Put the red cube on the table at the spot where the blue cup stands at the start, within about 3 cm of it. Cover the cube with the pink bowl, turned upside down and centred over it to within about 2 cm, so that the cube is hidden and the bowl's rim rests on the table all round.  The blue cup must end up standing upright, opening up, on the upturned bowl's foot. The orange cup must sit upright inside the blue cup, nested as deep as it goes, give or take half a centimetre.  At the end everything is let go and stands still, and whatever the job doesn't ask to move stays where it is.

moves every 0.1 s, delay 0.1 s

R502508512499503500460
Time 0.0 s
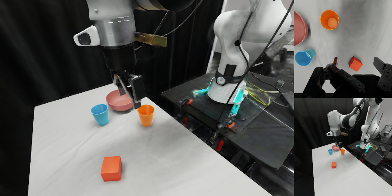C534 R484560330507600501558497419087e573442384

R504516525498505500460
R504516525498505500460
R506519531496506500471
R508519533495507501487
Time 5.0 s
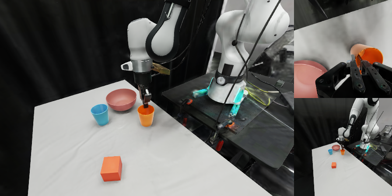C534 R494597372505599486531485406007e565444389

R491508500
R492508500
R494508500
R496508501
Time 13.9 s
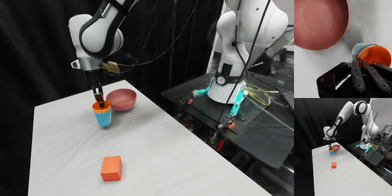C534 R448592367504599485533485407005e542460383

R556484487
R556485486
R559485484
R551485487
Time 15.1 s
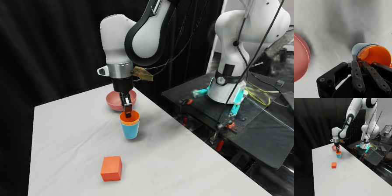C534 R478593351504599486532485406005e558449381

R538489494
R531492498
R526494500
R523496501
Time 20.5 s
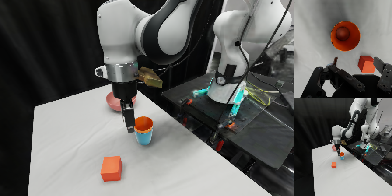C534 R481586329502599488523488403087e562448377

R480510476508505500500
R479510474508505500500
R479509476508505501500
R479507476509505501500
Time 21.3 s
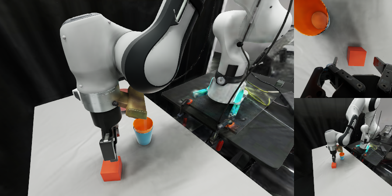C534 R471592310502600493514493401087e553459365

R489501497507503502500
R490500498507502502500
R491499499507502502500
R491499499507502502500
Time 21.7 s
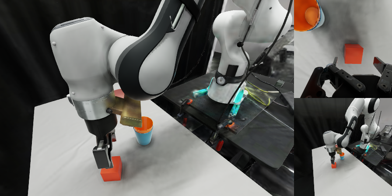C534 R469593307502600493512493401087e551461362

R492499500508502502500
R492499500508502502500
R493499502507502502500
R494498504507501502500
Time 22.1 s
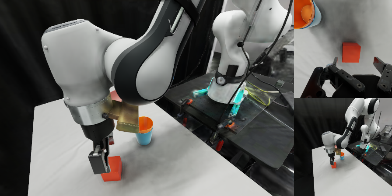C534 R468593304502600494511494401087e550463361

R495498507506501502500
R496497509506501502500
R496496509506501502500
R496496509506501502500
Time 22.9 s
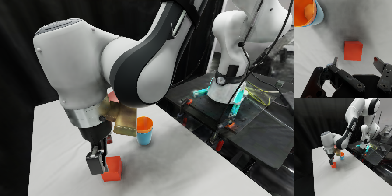C534 R467593306500600500510500400087e551464359

hold
hold
hold
hold
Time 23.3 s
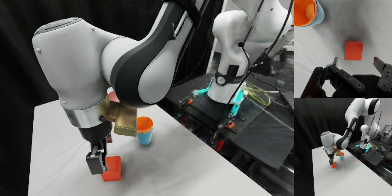C534 R466593306500600501510501400087e551464359

hold
R498512499499502501500
R496523498498504502500
R495535497498504502500
R496543497498504501500
R498544497498503501500
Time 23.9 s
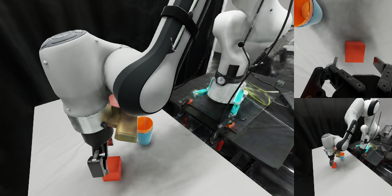C534 R466600307499600501507501400087e549467357

R498541495498502500500
R497526494497501500460
R497513492496501500460
R497502491496502500460
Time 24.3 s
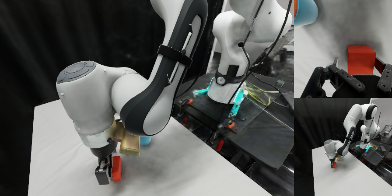C534 R466611308499600503507503400079e546472354

R498497491496502500460
R499497492496502500460
R500498493496502499460
R500498494496501499460
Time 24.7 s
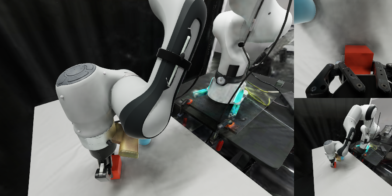C534 R465611307498600502507502400055e546473354

R500499496497501499490
R500499498
hold
hold
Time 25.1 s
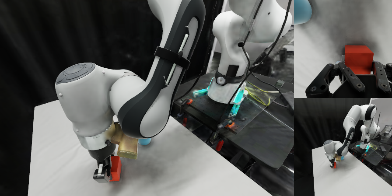C534 R465611306499600500505500400055e545473354

R501485501
R500470502
R496464515
R494461529501498499490
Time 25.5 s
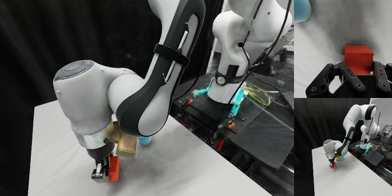C534 R464608305498600498505498400055e545472355

R493465539501497499490
R493476549502497499490
R494487553502497498490
R495494554503497498490
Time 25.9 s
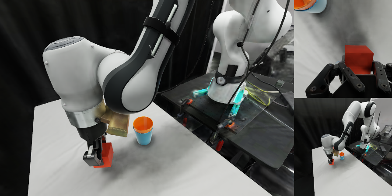C534 R458600313498600497508497400055e545468360

R500497540502498498490
R500497539502498499490
R499495539502498499490
R496495545502497499490
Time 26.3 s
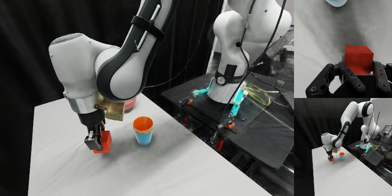C534 R454600325499600498510498401055e543467365

R498494536
R497494539
R496494540501498499490
R494494545501497499490
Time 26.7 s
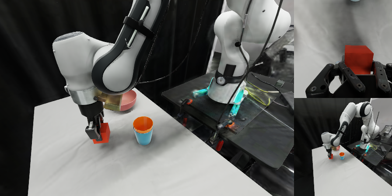C534 R450601336499600499512499401055e541467369

R498494536
R497495537
R497495538501498499490
R494495542501497499490
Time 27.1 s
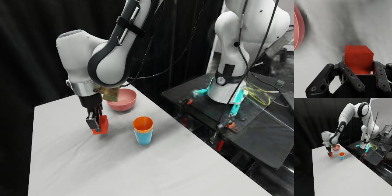C534 R446601347499600499515499401055e539467373

R497495534
R496498533
R496501530501498499490
R496502528
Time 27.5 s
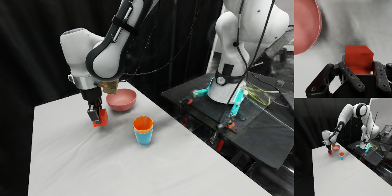C534 R443601357499600499517499401055e538467377

R495504526
R496504521
R498509514501499499490
R499512509
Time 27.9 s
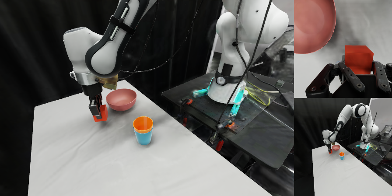C534 R441601365499600499518499402055e537467379

R499514506
R498515504
R496514504
R495514505
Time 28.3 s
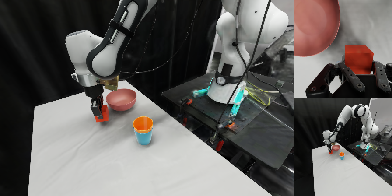C534 R442604366500600499518499402055e536468379

R495513505
R495510504
R496507503
R497505501
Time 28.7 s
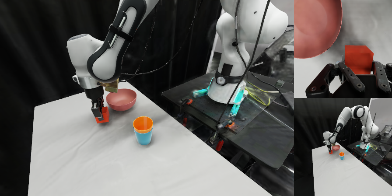C534 R441607367500600499518499402055e534470379

R497504501
R497503501
R497503501
R498503501
R499503501
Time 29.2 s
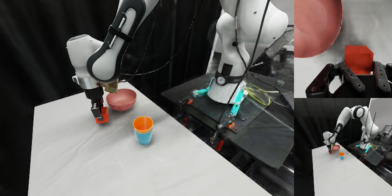C534 R441607367500600499519499402055e534470379

R499502501
hold
hold
hold
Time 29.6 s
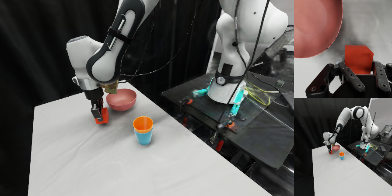C534 R440608367500600499519499402055e534471379

hold
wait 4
R501504500
R501508500
R501512500
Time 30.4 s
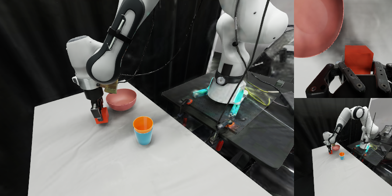C534 R440608368500600499519499402055e533471379

R501515500
R500512499501499500524
R499508499501499500524
R499503498500499500524
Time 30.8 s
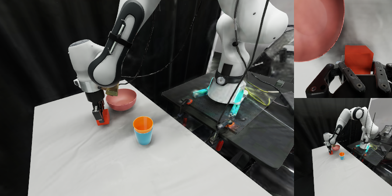C534 R441611368500600500519500402058e533473379

R498501498500500500517
R499501498500500500505
R500502499
R500502499
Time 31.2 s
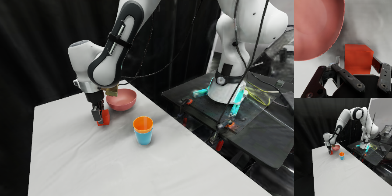C534 R440611368500600500519500402078e532473379

R500502499
hold
hold
hold
hold
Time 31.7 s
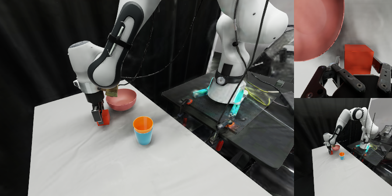C534 R440612368500600500519500402078e532473379

R501485499
R501470499
R503448501
R506429504
R513431518499502499464
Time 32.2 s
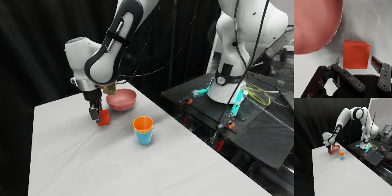C534 R438606367500600499519499402078e534471379

R520441531497503499464
R527457541496504499465
R532476547495504498481
R535487549494504498500
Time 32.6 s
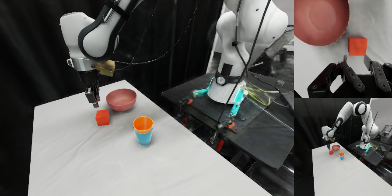C534 R439590375499600496516496401042e540462384

R534492549493504498500
R528493535495503499500
R526492534495503500500
R526491534494504500500
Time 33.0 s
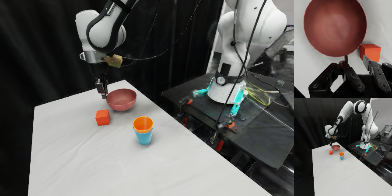C534 R444590387501600492512492401042e542459390

R528491538493504500500
R525490531494503501500
R526490533494503501500
R527490534494504501500
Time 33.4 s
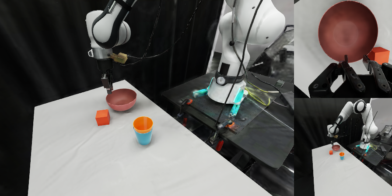C534 R449590399501599486507486401042e544457395

R528490538493504501500
R525490529495503500500
R525491530495503500500
R525491526495503500500
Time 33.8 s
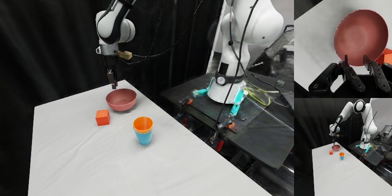C534 R452590409500598481504481402042e545456399

R525491524494503500500
R525491523495502500500
R523491519495502499500
R521493513496501499500
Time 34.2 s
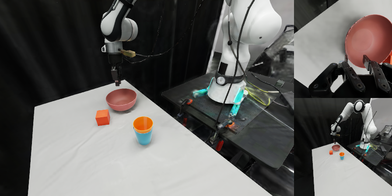C534 R455591419500597477500477403042e546455403

R518495508497501500500
R516497506
R516499505498501500500
R515500505
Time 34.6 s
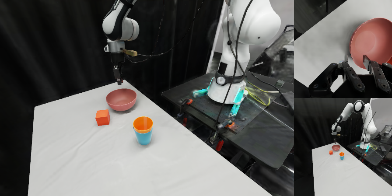C534 R457591421500597475499475403042e546455405

R514501506498501500500
R513502507
R512501506
R511501504
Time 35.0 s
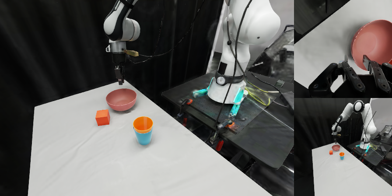C534 R458592422500597474499474403042e546455405

R509500502
R509500501
R509500501
R509500501
R508499501
